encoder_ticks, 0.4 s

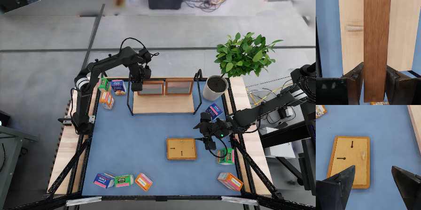R joints 22 58 35 -28 14 16, -65 -189 141, 0 67 -75, 100 1 1, 52. L joints 40 123 110 -77 11 38, 238 123 133, -16 -14 -98, -99 -1 16, 22. Camera -252 15 920, 41 0 -91, 0 -100 0
2297,2713,2449,1731,2213,2231,52,2504,3446,3297,1167,2177,2483,22

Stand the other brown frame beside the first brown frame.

2297,2713,2448,1731,2213,2231,54,2533,3520,3406,1079,2226,2520,0
